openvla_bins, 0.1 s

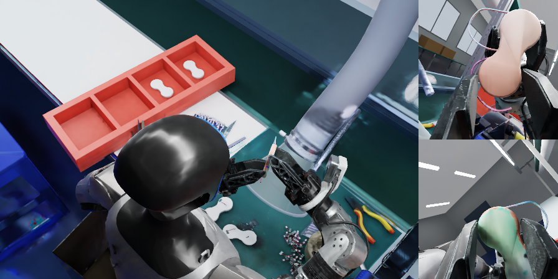R 120 29 803, -65 -76 -5, 25 -27 93, 37. L 102 56 843, 88 -23 -40, -29 41 -87, 37. Camera 989, 0 -59 -81

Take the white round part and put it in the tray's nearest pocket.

128 128 128 128 128 128 168 128 128 128 128 128 128 74
